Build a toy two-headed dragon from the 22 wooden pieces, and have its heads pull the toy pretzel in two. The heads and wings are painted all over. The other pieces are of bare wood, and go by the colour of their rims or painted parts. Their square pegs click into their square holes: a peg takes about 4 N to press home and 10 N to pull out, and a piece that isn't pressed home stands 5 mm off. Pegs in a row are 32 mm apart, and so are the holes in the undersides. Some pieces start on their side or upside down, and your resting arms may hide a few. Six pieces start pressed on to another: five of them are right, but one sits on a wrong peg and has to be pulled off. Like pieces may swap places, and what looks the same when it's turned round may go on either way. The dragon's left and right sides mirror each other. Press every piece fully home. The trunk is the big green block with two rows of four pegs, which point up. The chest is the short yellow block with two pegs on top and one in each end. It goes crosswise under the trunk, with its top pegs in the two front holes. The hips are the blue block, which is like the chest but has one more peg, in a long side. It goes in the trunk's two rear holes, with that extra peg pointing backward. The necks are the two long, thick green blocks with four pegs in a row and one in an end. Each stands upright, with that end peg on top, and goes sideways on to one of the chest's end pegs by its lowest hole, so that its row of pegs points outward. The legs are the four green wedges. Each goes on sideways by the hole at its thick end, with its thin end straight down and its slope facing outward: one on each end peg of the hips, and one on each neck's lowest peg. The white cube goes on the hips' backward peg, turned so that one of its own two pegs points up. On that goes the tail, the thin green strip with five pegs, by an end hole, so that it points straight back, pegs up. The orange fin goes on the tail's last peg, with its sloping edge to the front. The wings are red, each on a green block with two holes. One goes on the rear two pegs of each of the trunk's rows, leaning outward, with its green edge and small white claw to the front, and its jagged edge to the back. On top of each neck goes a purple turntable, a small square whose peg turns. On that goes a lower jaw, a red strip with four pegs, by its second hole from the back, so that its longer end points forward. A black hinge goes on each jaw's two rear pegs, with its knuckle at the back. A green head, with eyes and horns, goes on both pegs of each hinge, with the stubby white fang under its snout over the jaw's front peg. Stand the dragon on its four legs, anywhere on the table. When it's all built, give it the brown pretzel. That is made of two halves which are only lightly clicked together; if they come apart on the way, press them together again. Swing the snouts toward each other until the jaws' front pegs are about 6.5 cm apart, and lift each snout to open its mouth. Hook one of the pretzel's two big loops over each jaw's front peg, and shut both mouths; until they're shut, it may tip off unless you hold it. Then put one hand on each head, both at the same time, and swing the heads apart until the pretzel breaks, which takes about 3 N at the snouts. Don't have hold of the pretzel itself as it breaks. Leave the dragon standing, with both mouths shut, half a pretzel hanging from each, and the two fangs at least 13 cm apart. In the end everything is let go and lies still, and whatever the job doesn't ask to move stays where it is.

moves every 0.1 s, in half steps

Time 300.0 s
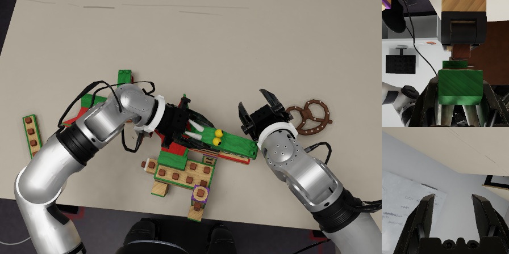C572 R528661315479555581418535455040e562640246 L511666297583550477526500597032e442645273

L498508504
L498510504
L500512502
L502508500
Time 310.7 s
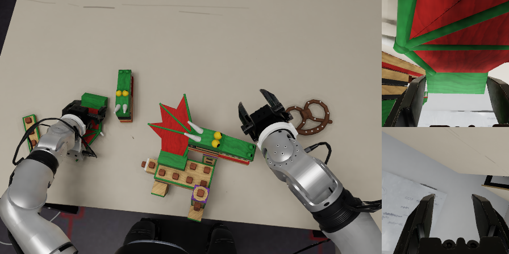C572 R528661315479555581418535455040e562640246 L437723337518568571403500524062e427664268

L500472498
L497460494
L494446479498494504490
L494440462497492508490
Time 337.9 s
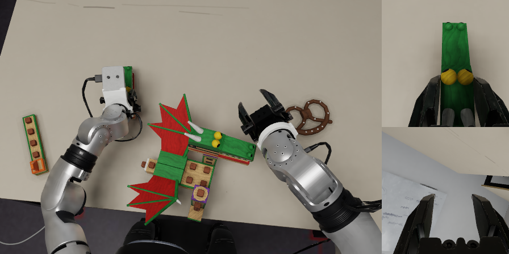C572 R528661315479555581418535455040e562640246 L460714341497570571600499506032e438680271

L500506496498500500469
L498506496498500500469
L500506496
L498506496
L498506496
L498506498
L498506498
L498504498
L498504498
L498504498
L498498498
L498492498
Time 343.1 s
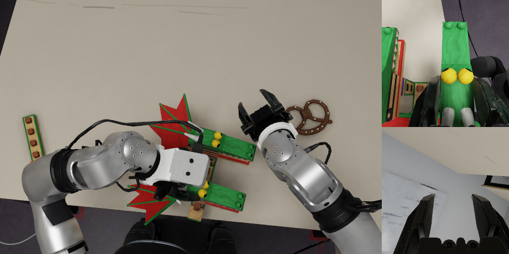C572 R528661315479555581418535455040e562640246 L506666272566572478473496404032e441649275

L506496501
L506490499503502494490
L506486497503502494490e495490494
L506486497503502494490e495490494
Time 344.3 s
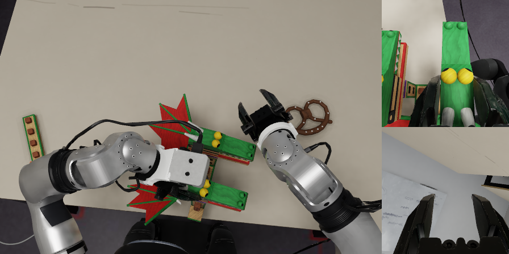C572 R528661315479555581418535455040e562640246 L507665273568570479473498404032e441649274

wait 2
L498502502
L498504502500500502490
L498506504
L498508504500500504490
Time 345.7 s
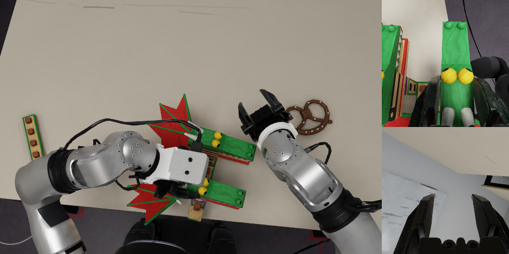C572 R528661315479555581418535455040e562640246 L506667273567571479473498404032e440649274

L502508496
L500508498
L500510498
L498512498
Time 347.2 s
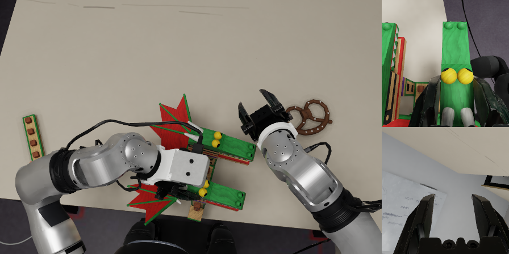C572 R528661315479555581418535455040e562640246 L507669273567571479473497404032e439649274

L494522501497498506490
L494526501497498508490
L494522499497498508490
L494518501497498506490
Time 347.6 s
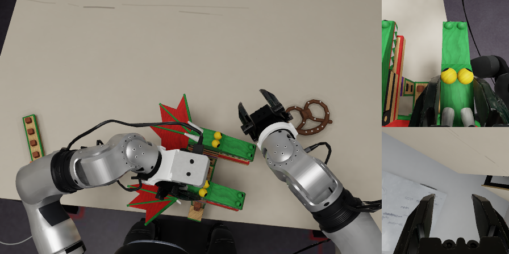C572 R528661315479555581418535455040e562640246 L507670273567571478472497404032e439650274

L492518499495498509490
L492518499495498509490
L492518499495498509490
L496508500498498504490
L500498500500500498490
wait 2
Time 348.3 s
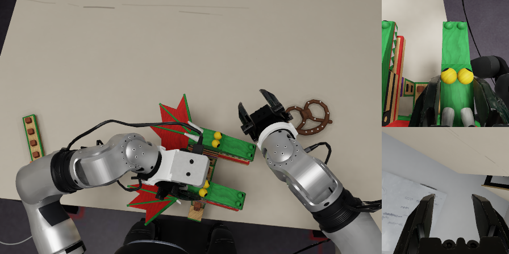C572 R528661315479555581418535455040e562640246 L507670273567571478472497404032e439650274

hold
hold
L498502500500500502515
L498502500500500502515
L498502500500498502513
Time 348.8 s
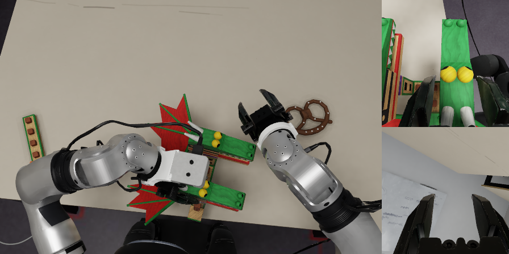C572 R528661315479555581418535455040e562640246 L506671273566572478472496404044e439650274

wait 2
L502496500
L502496500
L498490500
L496486500
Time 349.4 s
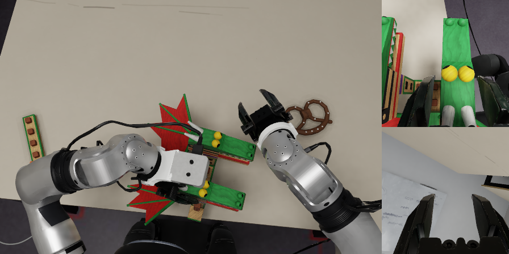C572 R528661315479555581418535455040e562640246 L506671273566572479473496404045e439650274

L489470507
L481458514
L483454530502490496500
L486458540501486494500
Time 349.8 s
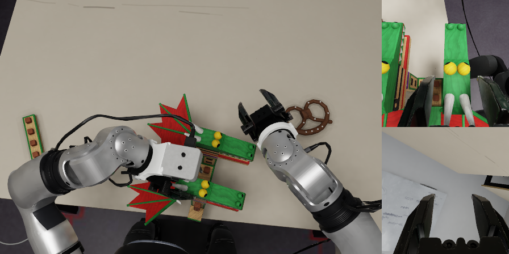C572 R528661315479555581418535455040e562640246 L504663275568571480474497403045e438646272

L489454570503470490500
L486448598506458485500
L471456628506444479500
L457466641505438475500
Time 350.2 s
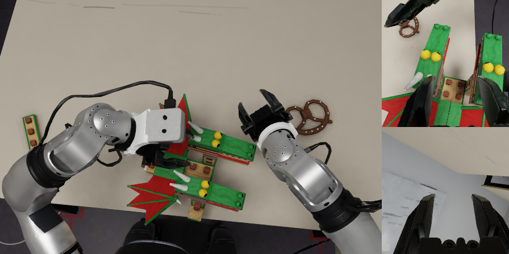C572 R528661315479555581418535455040e562640246 L501656291577564499498500400045e436645271

L435488642501440474500
L420506635499442474500
L404530619495446474500
L398542601493450477500
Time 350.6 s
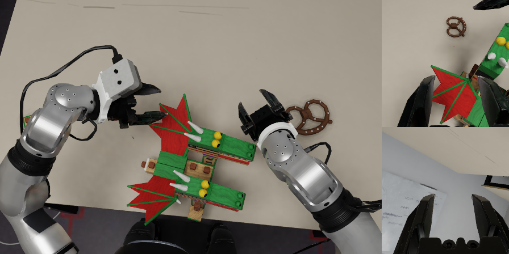C572 R528661315479555581418535455040e562640246 L489658311581554522529495404045e431650269

L392554582492452481500
L391560568492454485500
L389566550491454489500
L390570542491452491500
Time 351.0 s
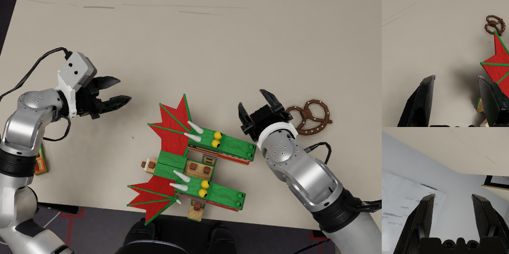C572 R528661315479555581418535455040e562640246 L465674325574551545559484421045e423659264

L389572530491450495500
L388572524492448497500
L385572514492444503500e471532459
L384572508492442505500e476530460
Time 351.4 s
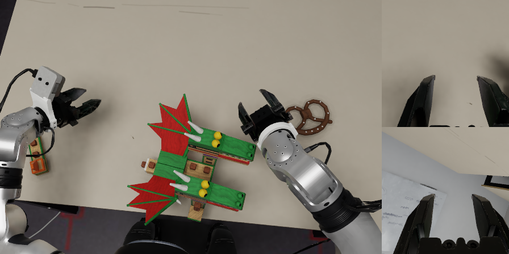C572 R528661315479555581418535455040e562640246 L444691328554557562582479447045e417665257

L381566501493438509500
L383558496495438511500
L386562488493436513500
L386564484493436513500
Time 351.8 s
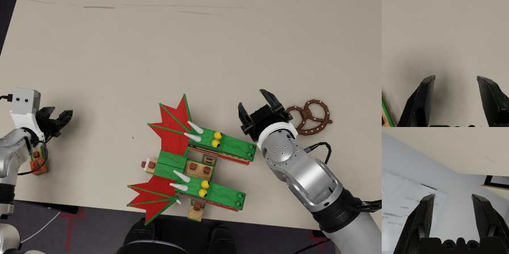C572 R528661315479555581418535455040e562640246 L423707326522566572597484484045e414669250

L385560478494434515500
L385558474494434517500
L395554475492440517500
L407550478491446513500
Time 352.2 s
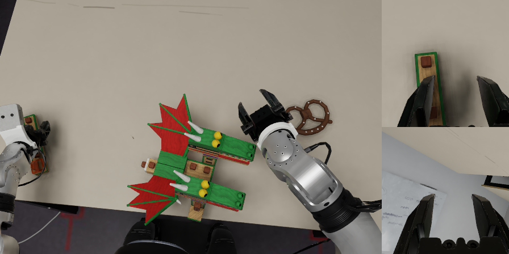C572 R528661315479555581418535455040e562640246 L406717321492570571598494517045e413672247

L438536489495466509500
L466524498497484506500
L486510501
L490502501
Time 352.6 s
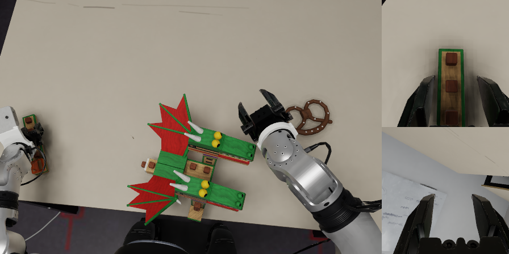C572 R528661315479555581418535455040e562640246 L399722321480571567595497532045e414675248

L494500499
L496500498
hold
hold
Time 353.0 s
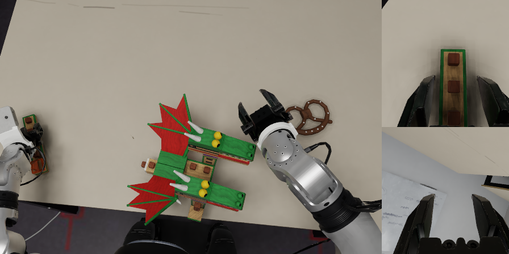C572 R528661315479555581418535455040e562640246 L399722321479571567595497532045e414675248

L492508505
L489516513500500504500
L489516511
L489516509
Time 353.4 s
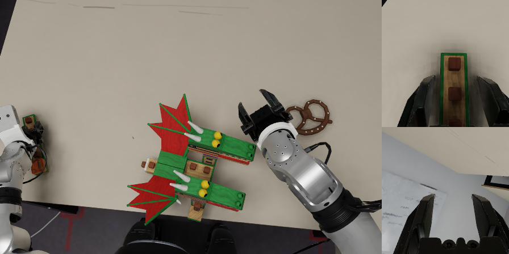C572 R528661315479555581418535455040e562640246 L397724322478571567595499532045e416677251

L491514509
L493514511
L493512507
L495512507
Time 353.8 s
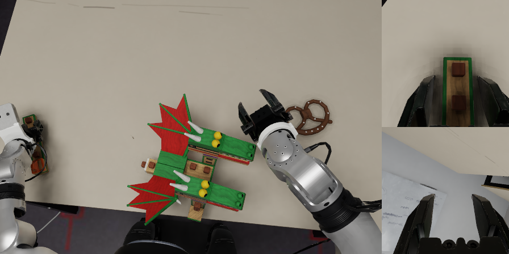C572 R528661315479555581418535455040e562640246 L396726324478571567595499532045e417678253

L495512509
L497510508
L496508504
L498508502
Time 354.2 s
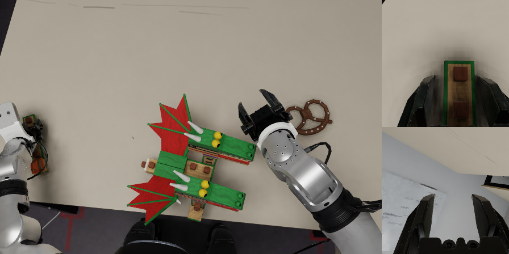C572 R528661315479555581418535455040e562640246 L396728325478571567595499532045e419679255

L500504504
hold
L500500502500502502460
L502502502500502500460
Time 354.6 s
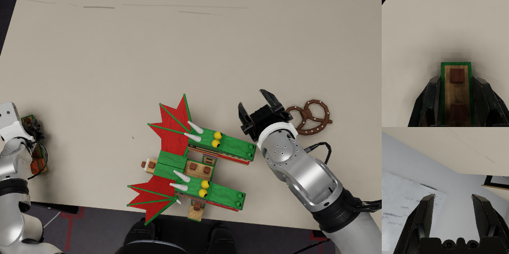C572 R528661315479555581418535455040e562640246 L395728326478570567595499532032e419679256

L502500502500502500468
L502502500498500500469
L502502500498500500470
L502500500500500500470
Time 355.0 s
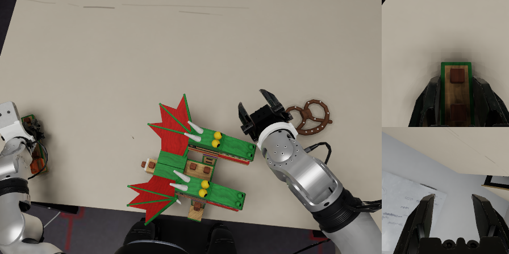C572 R528661315479555581418535455040e562640246 L395728326478571567595499532032e419679256

hold
hold
hold
hold
L500494498
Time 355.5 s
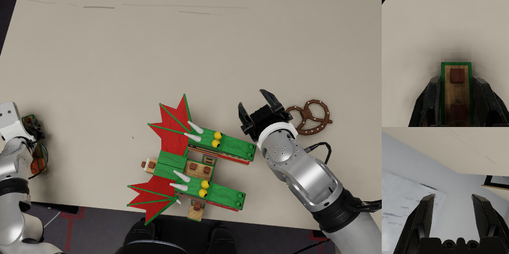C572 R528661315479555581418535455040e562640246 L396728326478570567595500532032e419679256

L500488498
L502472500500502500490
L502456502
L524448497496518502490
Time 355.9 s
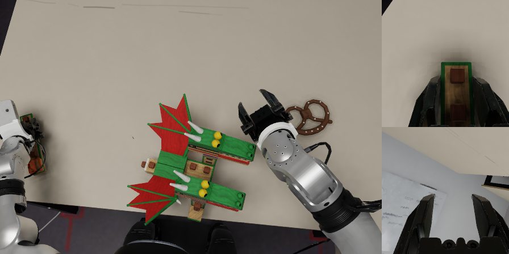C572 R528661315479555581418535455040e562640246 L396723325479571567596501529032e418676254

L550450495494534505490
L573462490491552507490
L589474490489562507490
L593480488487566507490
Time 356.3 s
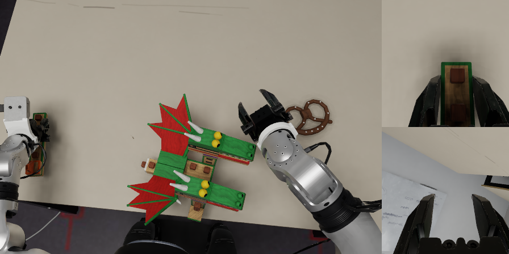C572 R528661315479555581418535455040e562640246 L409717324497574567600504500032e415671252

L591480486489566509490
L591480484491566507490
L593480482493566507490
L593478482496566504490
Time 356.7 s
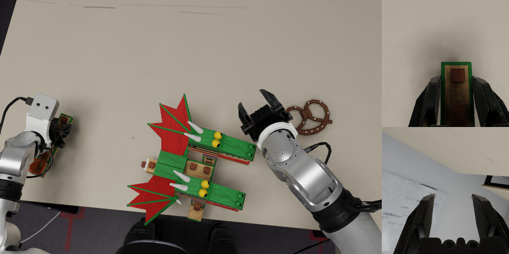C572 R528661315479555581418535455040e562640246 L424715321518578560594505465032e415668252

L592478480498566502490
L592476478502568500490
L592474478504568500490
L592474474504568498490
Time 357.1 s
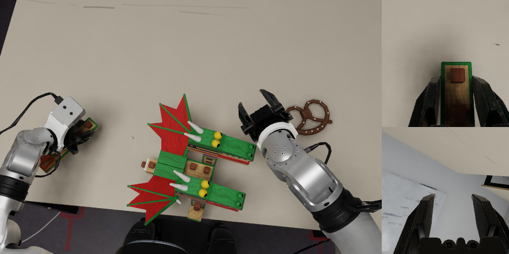C572 R528661315479555581418535455040e562640246 L442711316543578545569503428032e415666254

L589474470506568495490
L583476465505568493490
L579476463505568493490
L572476462503568494490
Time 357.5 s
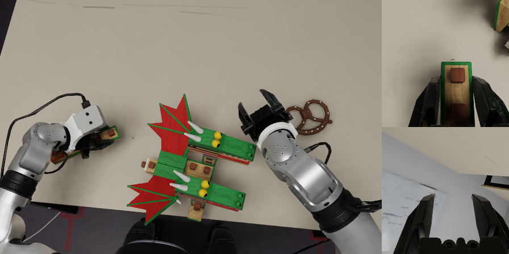C572 R528661315479555581418535455040e562640246 L456707310561576524535501406032e417667256

L566476459501568494490
L558478458501566494490
L554480456499566494490
L551486454499562492490
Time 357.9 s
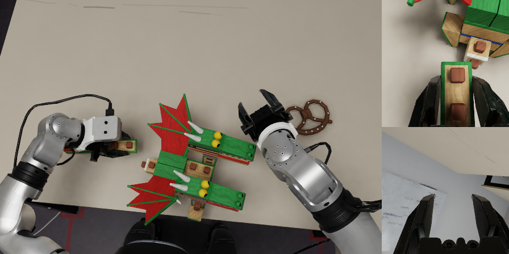C572 R528661315479555581418535455040e562640246 L466705303568573499499499400032e420668260

L551490452499560492490
L544504461499540494490
L539514472502524498490
L526516483504510500490
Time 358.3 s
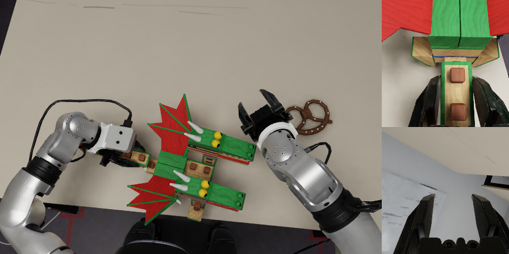C572 R528661315479555581418535455040e562640246 L474706295568571479472498404032e423671264

L521512488504506498490
L512504497
L508500501
L506496501
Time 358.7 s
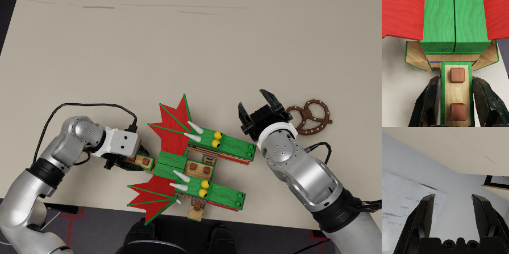C572 R528661315479555581418535455040e562640246 L475708293568570478471498404032e423672264

L504496504
L504496504
L504496504
L502496504
L502496504
L502496502
L502496502
hold
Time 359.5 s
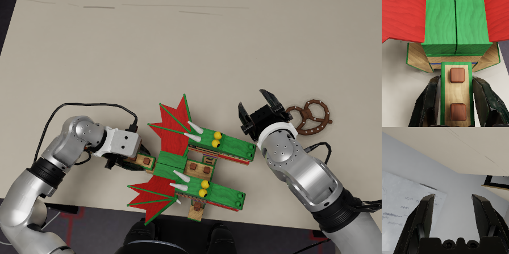C572 R528661315479555581418535455040e562640246 L476707294568570479471499404032e423672264

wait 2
L504500500500498502490
L508502497
L508504497
L508506497500498502490
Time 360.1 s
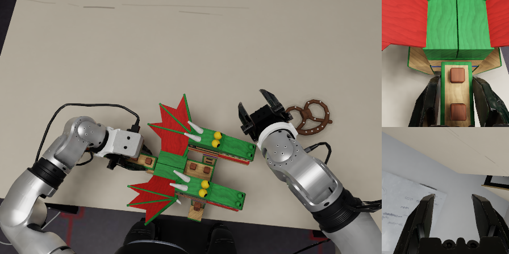C572 R528661315479555581418535455040e562640246 L477707294568571480472500404032e423672264

L506510497
L504514498
L502512498
L500512496
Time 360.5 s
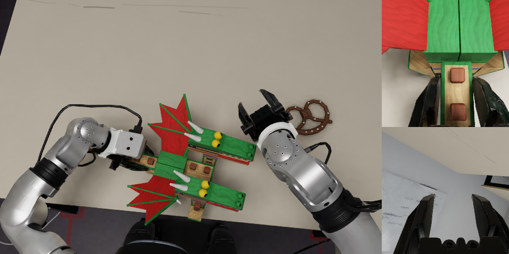C572 R528661315479555581418535455040e562640246 L478708294568571481472500404031e424672264

L498510496
L498510496
L498510496
L498510498e500492502
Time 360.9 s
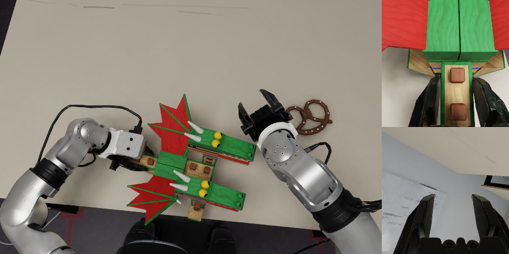C572 R528661315479555581418535455040e562640246 L478709294568571481472500404031e424672264

L498512498e500494502
L498512496
L498510496
L498510496
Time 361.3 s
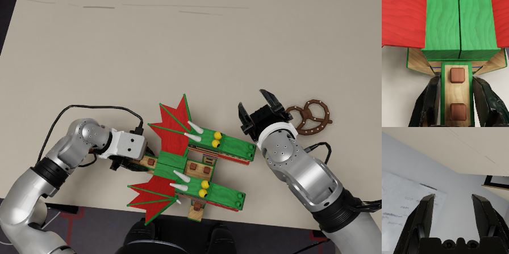C572 R528661315479555581418535455040e562640246 L478709294567572481471501404031e424671264

L498510496
L498508496
L498508496
L498508496
L498510496
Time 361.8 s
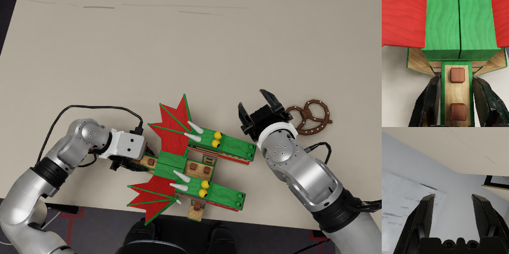C572 R528661315479555581418535455040e562640246 L478709294567571481472501404031e424672264

L498508496
L498508496
L498508498
L498504496
L496500496494498503490
L496496496492498503490
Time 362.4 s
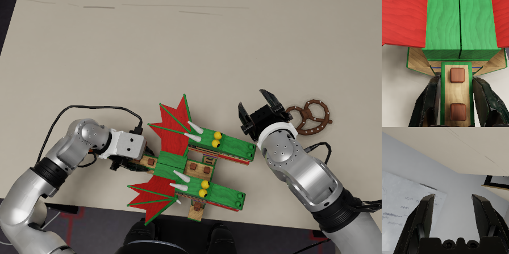C572 R528661315479555581418535455040e562640246 L478709294568571481472501404031e424672264

L496492496492500503490
L498496496
L500498500
hold
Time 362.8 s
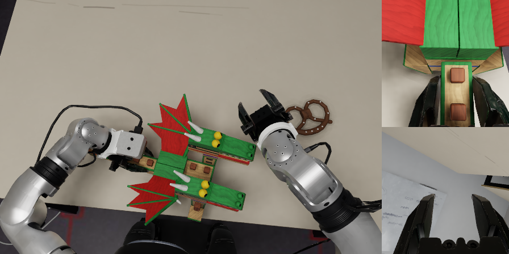C572 R528661315479555581418535455040e562640246 L477709293567572479473497404031e424671264

hold
L500500500
hold
L500504500
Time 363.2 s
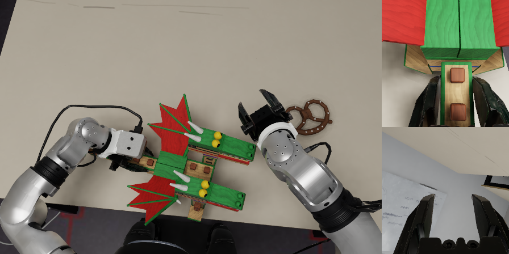C572 R528661315479555581418535455040e562640246 L477710293567571479472497404031e424671264

L500506500
L500506500
L500506498
L500506500
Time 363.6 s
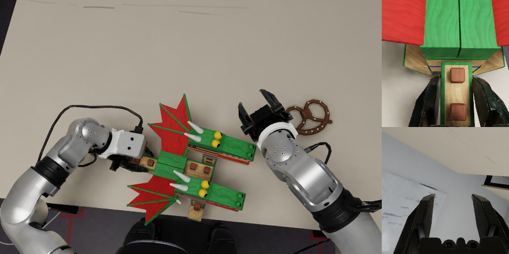C572 R528661315479555581418535455040e562640246 L478710293567571478472497404031e424672265

L500504500
hold
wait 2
L496512498500498504490
L494522497
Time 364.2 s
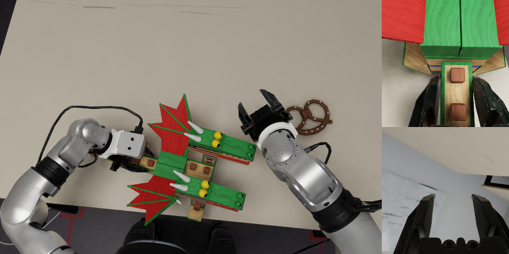C572 R528661315479555581418535455040e562640246 L478711293567571479473497404031e424672264

L491528495499498506490
L487530495497500508490
L487526495495498511490
L489522495495498509490
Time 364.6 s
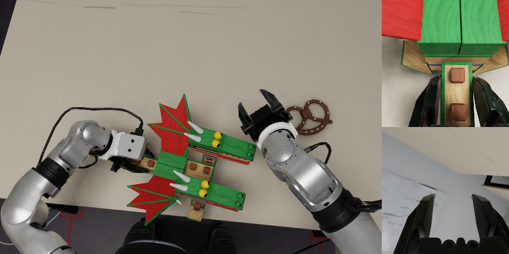C572 R528661315479555581418535455040e562640246 L478712293567571479472498404031e424673264

L489524493495498509490
L489522495495498509490
L489522493495498509490
L494512497496498504490
L500500498498500500490
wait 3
L500504498
L500504498
hold
hold
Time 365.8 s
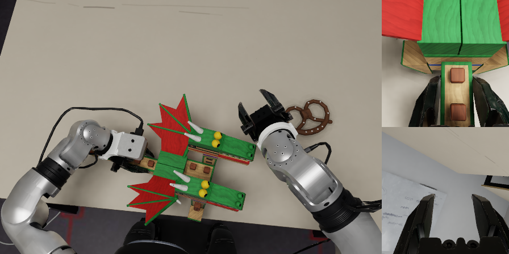C572 R528661315479555581418534455040e562640246 L478712293567571479472498404031e424673264

hold
L500502498500500500515
L500502498498500500515
L500502498500500500513
hold
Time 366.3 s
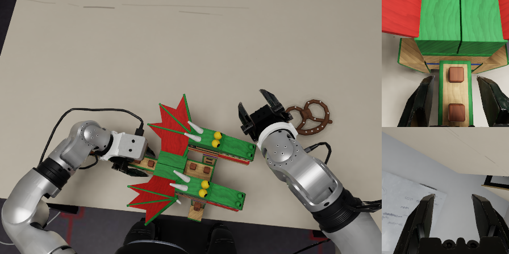C572 R528661315479555581418534455040e562640246 L477713293567571478473496404045e424673264

L500496502
hold
hold
L494494503
